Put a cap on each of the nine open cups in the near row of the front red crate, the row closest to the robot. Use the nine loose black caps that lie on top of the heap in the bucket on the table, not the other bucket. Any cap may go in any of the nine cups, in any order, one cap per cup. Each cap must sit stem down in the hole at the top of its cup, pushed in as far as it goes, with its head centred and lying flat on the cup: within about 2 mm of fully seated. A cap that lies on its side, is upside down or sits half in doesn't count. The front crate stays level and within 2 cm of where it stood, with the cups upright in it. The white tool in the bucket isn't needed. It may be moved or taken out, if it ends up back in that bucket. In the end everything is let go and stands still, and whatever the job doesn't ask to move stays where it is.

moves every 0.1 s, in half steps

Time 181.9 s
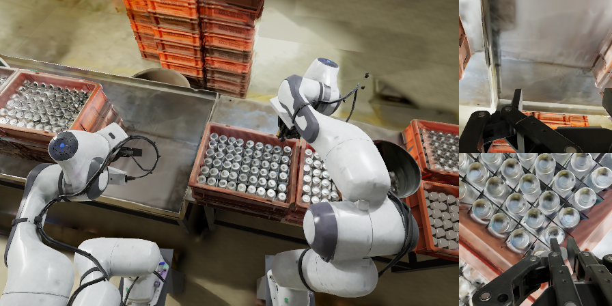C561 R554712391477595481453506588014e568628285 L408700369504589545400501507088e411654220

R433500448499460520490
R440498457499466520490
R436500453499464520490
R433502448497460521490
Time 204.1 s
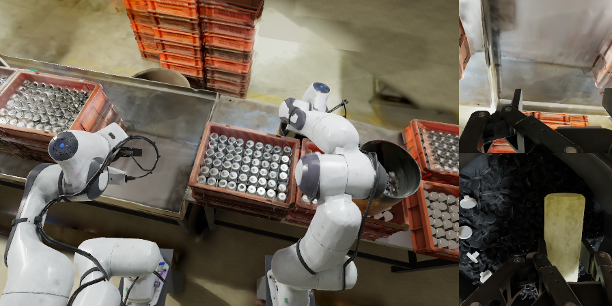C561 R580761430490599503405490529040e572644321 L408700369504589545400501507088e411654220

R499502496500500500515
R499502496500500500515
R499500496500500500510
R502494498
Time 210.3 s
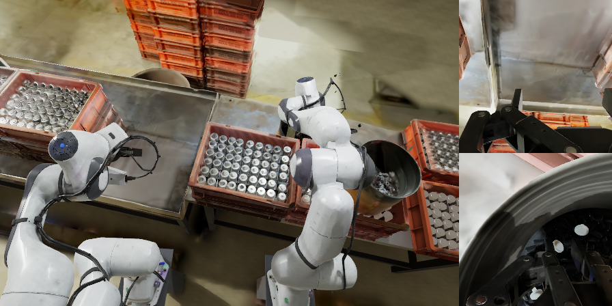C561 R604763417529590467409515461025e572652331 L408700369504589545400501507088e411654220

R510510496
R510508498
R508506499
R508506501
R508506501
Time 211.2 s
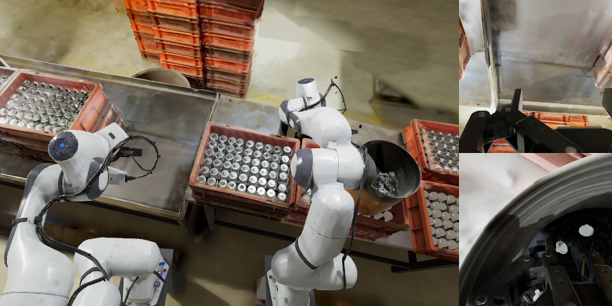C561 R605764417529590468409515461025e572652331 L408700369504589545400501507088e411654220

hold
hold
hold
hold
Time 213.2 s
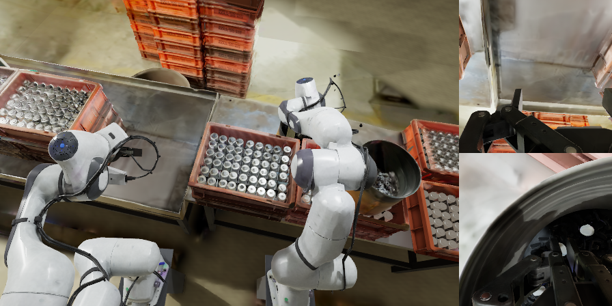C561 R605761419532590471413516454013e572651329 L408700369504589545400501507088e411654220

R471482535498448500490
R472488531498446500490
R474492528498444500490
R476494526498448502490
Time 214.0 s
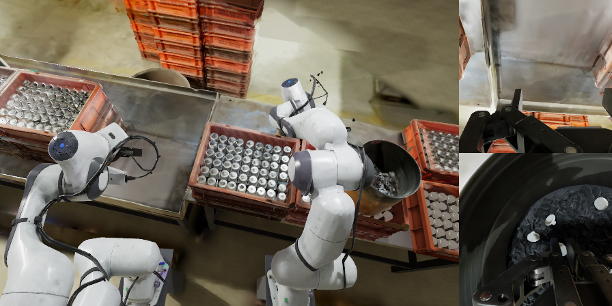C561 R598760428541590487440516422013e569649328 L408700369504589545400501507088e411654220

R494504499498486500490
R495508497498490500490
R495506497498492500490
R495506497498492500490
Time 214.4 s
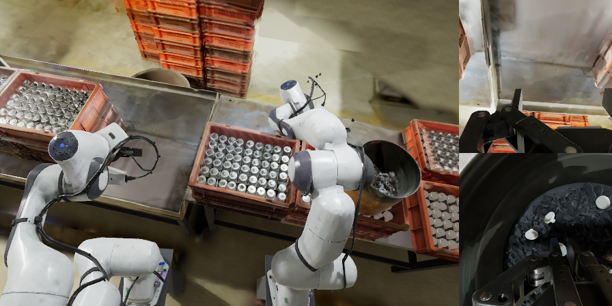C561 R597762428541590488442516420013e569649328 L408700369504589545400501507088e411654220

R498508498498494500490
R498504498498494500490
hold
hold
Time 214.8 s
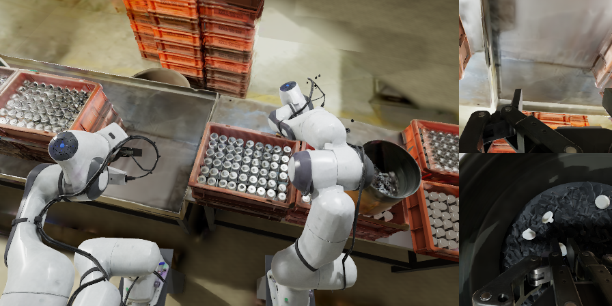C561 R597763427541590489443516420013e569649328 L408700369504589545400501507088e411654220

hold
hold
hold
hold
hold
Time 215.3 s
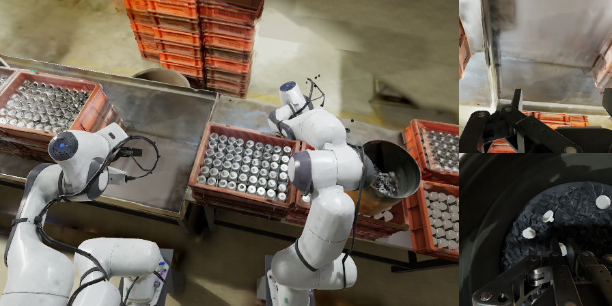C561 R597763427542590489444516419013e569649328 L408700369504589545400501507088e411654220

hold
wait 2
R500500500
R500504500
R500504500500500500520
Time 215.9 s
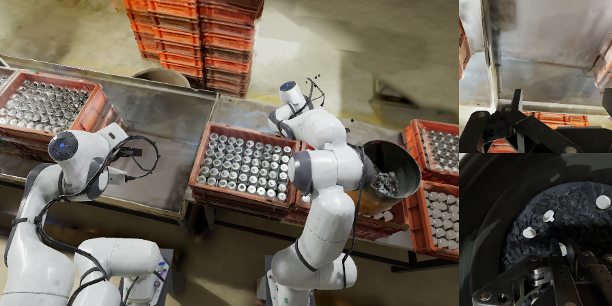C561 R597763427542590489444516418013e569649328 L408700369504589545400501507088e411654220

R500504500500500500520
R500504500500500500520
R500504500500500500511
R500504500
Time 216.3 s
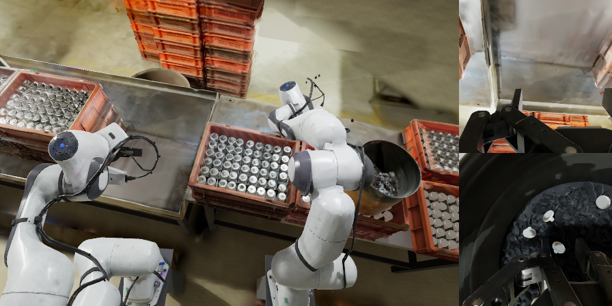C561 R597763427542590489444516418033e569649328 L408700369504589545400501507088e411654220

R500504500
R500504500
R502504500
R502504500
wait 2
R502490502
R502476502
R502474500501516506500
R502472500502530512500
R500476498505544517500
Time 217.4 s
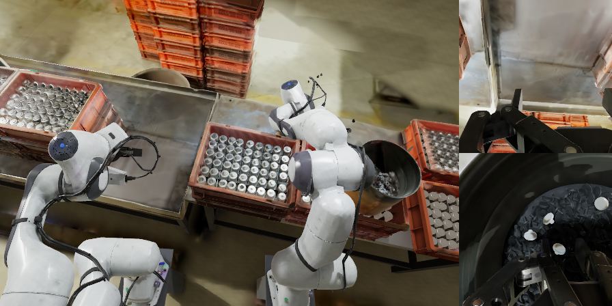C561 R597761427539591488440515422033e570649328 L408700369504589545400501507088e411654220

R498480498508552523500
R496484499508556525500
R494488499508558525500
R490488500510558525500
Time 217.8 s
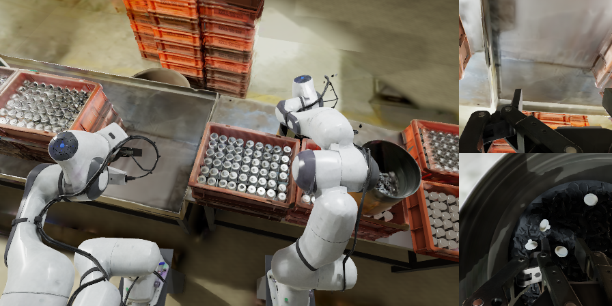C561 R599760427526595484421512439033e572649327 L408700369504589545400501507088e411654220

R488490502512558522500
R486492502512558522500
R486492504514558522500
R485492504518558522500
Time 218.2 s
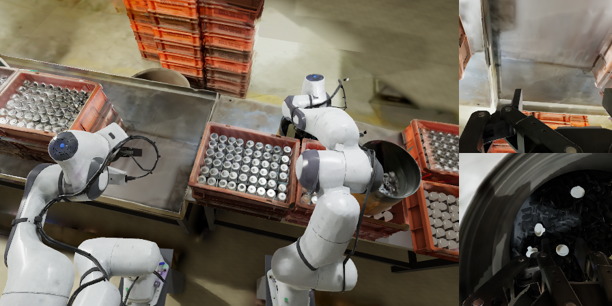C561 R598760427514598485408507463033e575649327 L408700369504589545400501507088e411654220

R486494504519558519500
R485498496519558517500
R482500491519556517500
R486504486512542514500
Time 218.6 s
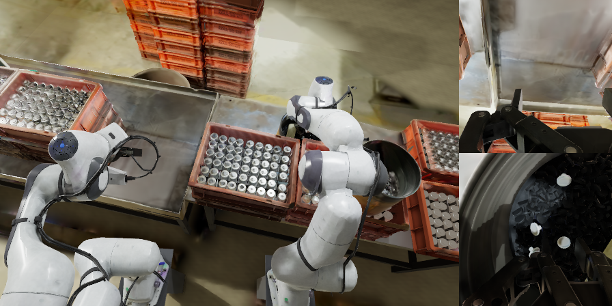C561 R598761428505600492401504487033e576647325 L408700369504589545400501507088e411654220

R487506484508528511500
R485508484504518510500
R484508488503512508500
R484508490503510508500
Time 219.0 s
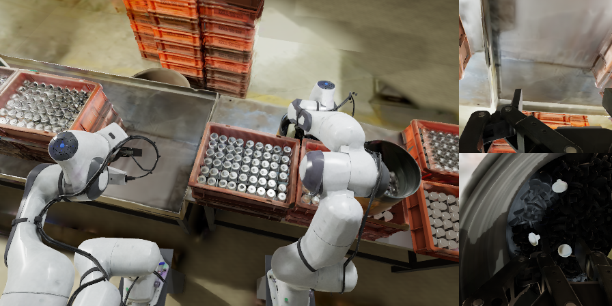C561 R598764427504600494400503493033e576647324 L408700369504589545400501507088e411654220

R485506492503510508500
R485502494501510508500
R485496496501510508500
R486494498501510508500
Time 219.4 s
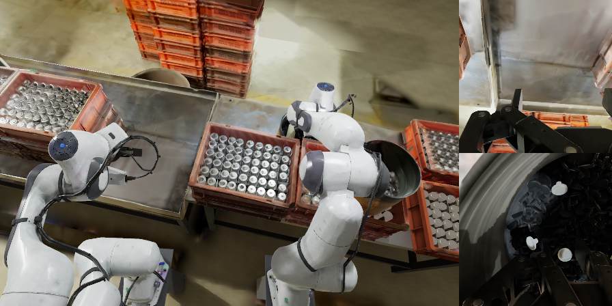C561 R598765426503600494400503493033e576647324 L408700369504589545400501507088e411654220

R486494498501510508500
R488494498501508508500
R488494498501508508500
R489494498501506506500
R493494495
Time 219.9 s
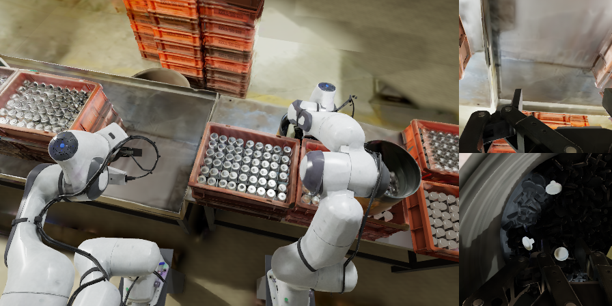C561 R597765426501600494400500496033e576647324 L408700369504589545400501507088e411654220

R495494495
R495496497
R497498496
hold
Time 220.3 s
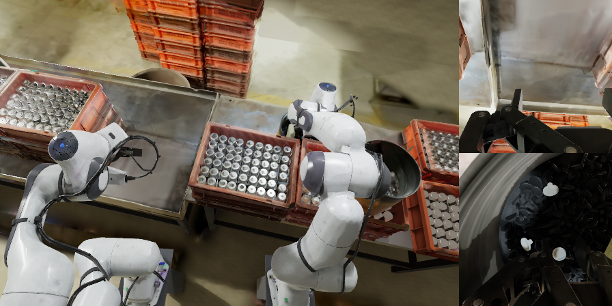C561 R596764426500600495400500497033e576646323 L408700369504589545400501507088e411654220

hold
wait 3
R502494502502494500500
R503488504504488499500
R505490505508478501500
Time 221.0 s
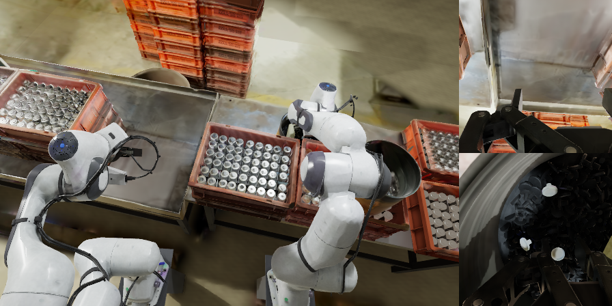C561 R596764426500600495400499495033e577646323 L408700369504589545400501507088e411654220

R509496507512470500500
R509504505510476500500
R508512499506484499500
R504510499504490499500
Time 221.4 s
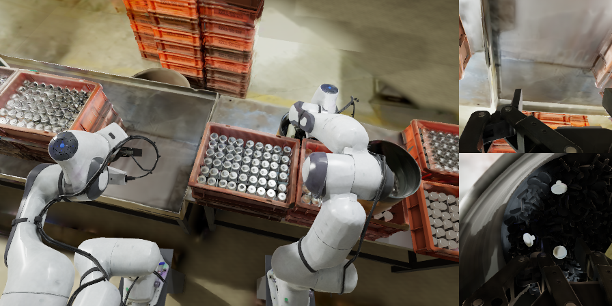C561 R597764426500600499401499487033e577645322 L408700369504589545400501507088e411654220

R502506502504492499500
R503502504502492500500
R503500504502494500500
R503500504502494500500
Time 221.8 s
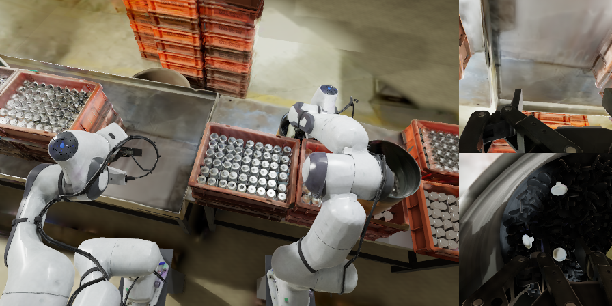C561 R597764426500600499401499486033e577645322 L408700369504589545400501507088e411654220

R503500504502494500500
R503500504
R503500504
hold
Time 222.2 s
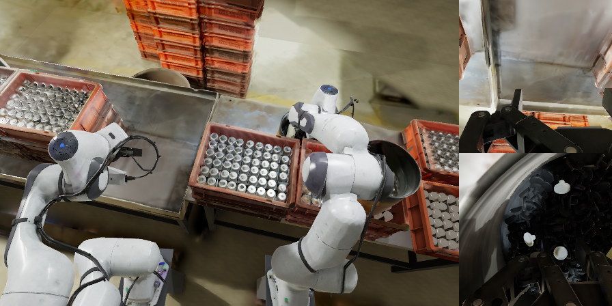C561 R597764426500600499401500484033e577645322 L408700369504589545400501507088e411654220

hold
hold
hold
R500502500500500500468
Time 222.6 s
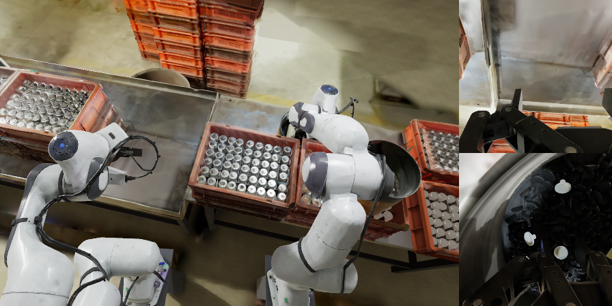C561 R597764426500600500401500483032e577645322 L408700369504589545400501507088e411654220

R500502500500500500468
R500500500500500500469
R500500500500500500484
R500500500500500500487
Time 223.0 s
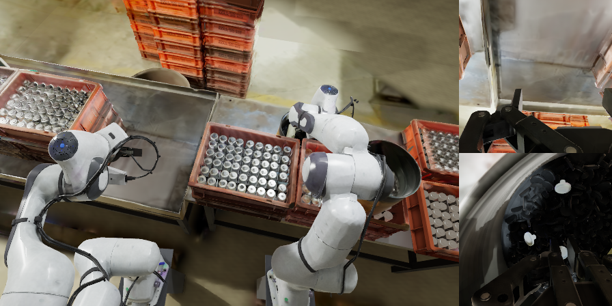C561 R597764426500600500401500483014e577645321 L408700369504589545400501507088e411654220

R500500500500500500487
R500500500500500500487
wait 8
R500474500
R500448500
R492404499500504500490
R485370496498506500490
R477344498498510500490
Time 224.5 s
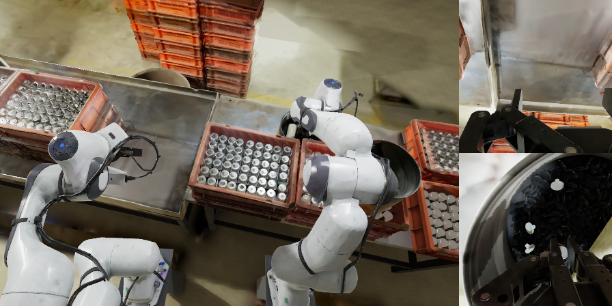C561 R597752426500600501401500484014e576641317 L408700369504589545400501507088e411654220

R471336498498512500490
R463340494498516500490
R456348489498516498490
R442366467496518499490
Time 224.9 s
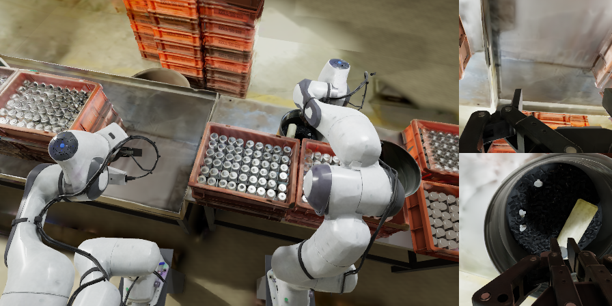C561 R591728425499600501401500488014e573636308 L408700369504589545400501507088e411654220

R431382446494518499490
R430418432489518498490
R433448424488518498490
R438474419485516496490
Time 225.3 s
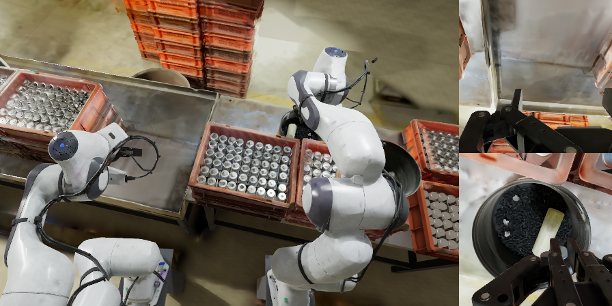C561 R580714416499600497400499494014e570632299 L408700369504589545400501507088e411654220

R460492438487514496490
R459498436485514496490
R457500432485514496490
R450500425483514497490
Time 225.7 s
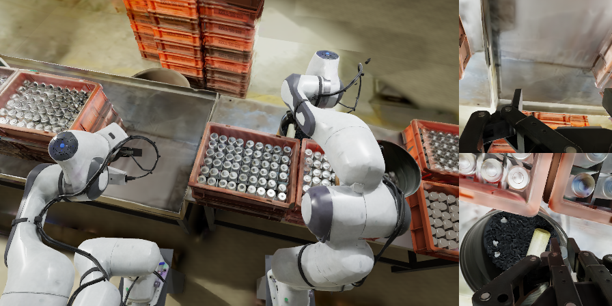C561 R573715406499600490400498497014e569630294 L408700369504589545400501507088e411654220

R458498438487512496490
R455496436485514496490
R451496431484514499490
R443498424482516499490
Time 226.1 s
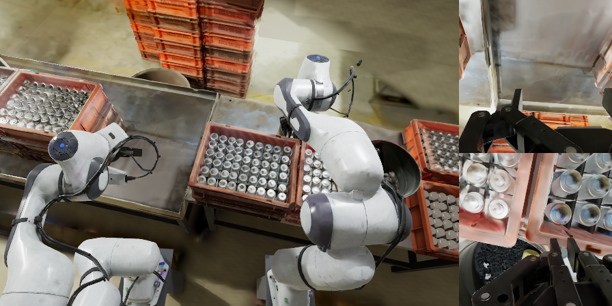C561 R566715397498598483400498501014e567629290 L408700369504589545400501507088e411654220

R456496440486514498490
R454498439486514498490
R451498433484514499490
R443500424479516497490
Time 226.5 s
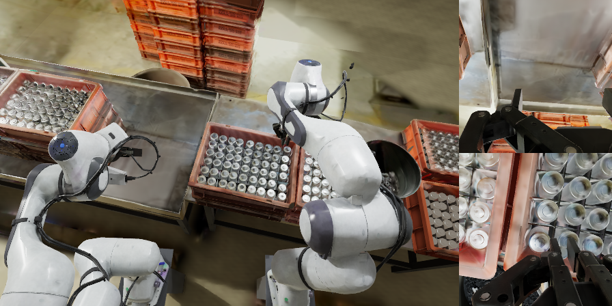C561 R558716388497597475400498505014e566629287 L408700369504589545400501507088e411654220

R456498440483514497490
R454500439485514496490
R451500435484514499490
R444502426482514499490
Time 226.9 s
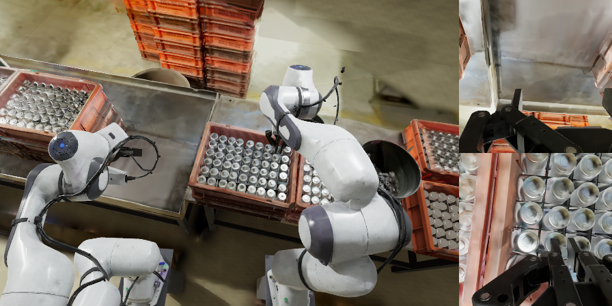C561 R550717379495594466400498509014e565628285 L408700369504589545400501507088e411654220

R456498442485512496490
R454500440485512496490
R451500435483512497490
R444500426482514499490
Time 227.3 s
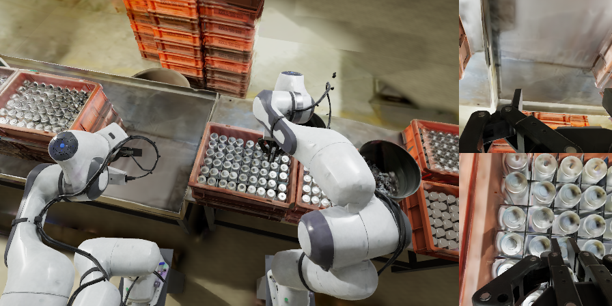C561 R543718370493591458401497512014e565628283 L408700369504589545400501507088e411654220

R456498442486512498490
R456498440487512496490
R453498437485512496490
R444500428483512497490
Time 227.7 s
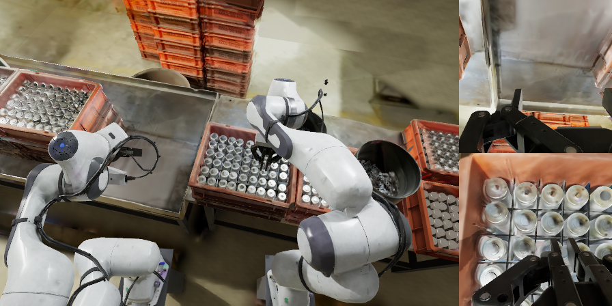C561 R535720361490587452401497515014e564628281 L408700369504589545400501507088e411654220

R456498442487510496490
R463502443491510495490
R469502448491510495490
R473502448491510497490
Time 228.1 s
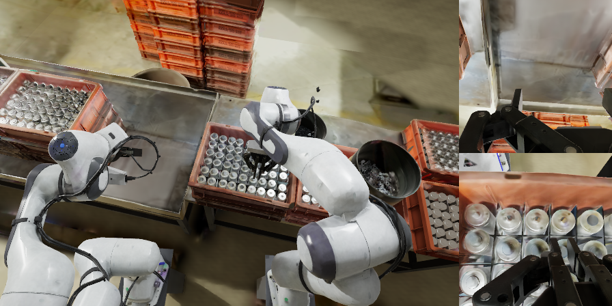C561 R528722353488584447402497517014e563628279 L408700369504589545400501507088e411654220

R476502453493510497490
R482498464495508495490
R487498470497508494490
R490498475497508494490
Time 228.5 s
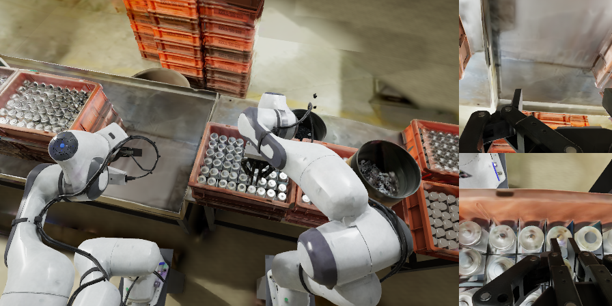C561 R526723347487582445402497518014e563628276 L408700369504589545400501507088e411654220

R490500477497508496490
R493500481497508496490
R493500481499506496490
R491500483499506494490
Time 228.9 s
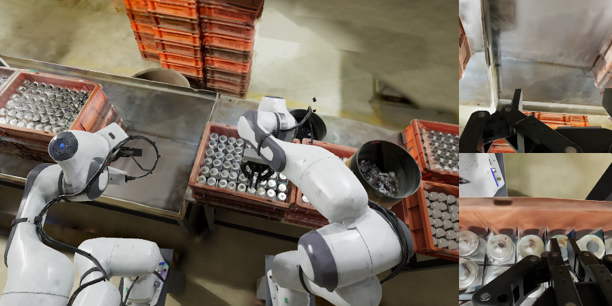C561 R525724344487581443402497519014e563627275 L408700369504589545400501507088e411654220

R492500485501506494490
R493498491501506496490
R493496495501506496490
R496492499503506495490
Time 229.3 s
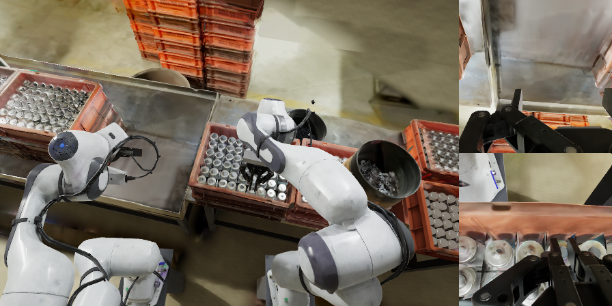C561 R525725343487581442402498519014e563627275 L408700369504589545400501507088e411654220

R496492501503506495490
R496492501503506495490
R496492501503506495490
R496492501501506496490
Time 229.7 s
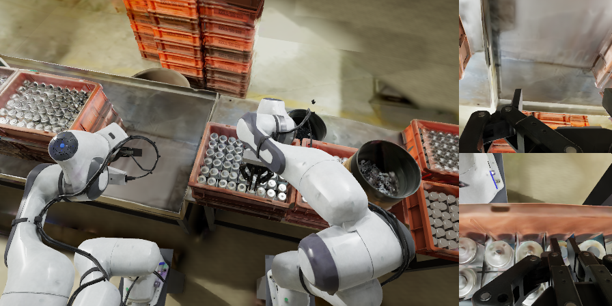C561 R525725343487581443402498520014e563627274 L408700369504589545400501507088e411654220

R498494500
hold
hold
hold
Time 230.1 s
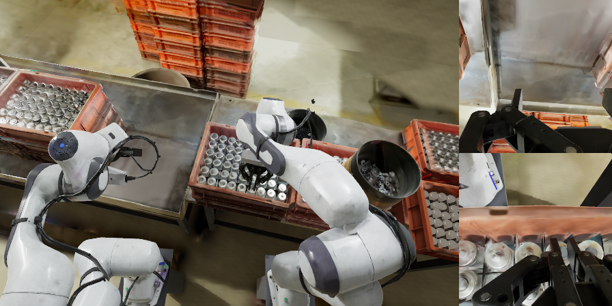C561 R524724343487582444402500522014e563627273 L408700369504589545400501507088e411654220

hold
hold
R500506500
R500510500498500498490
R500516498496498499490
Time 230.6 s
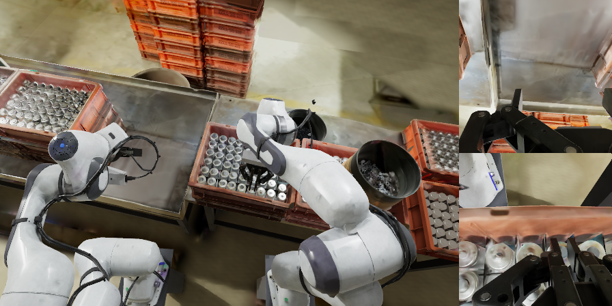C561 R525724342487581443403500522014e563627273 L408700369504589545400501507088e411654220

R500518498494498499490
R500516502494498499490
R499514504
R499512506
R499512506
R499512506
R499512506
R499512506
R499512506
R499512506
R499510506
R499510506
R499510506
R499510506
R499502508500500500490
R500494510504500499490
R498492511
R498492511
R498492511
R498492511
R498492511
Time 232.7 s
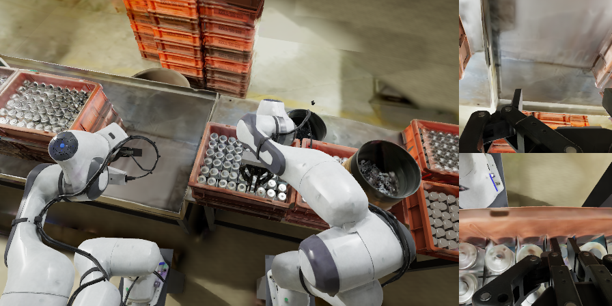C561 R525725342487581443403500522014e563627273 L408700369504589545400501507088e411654220

R499492508
R501494504
R500494502
hold
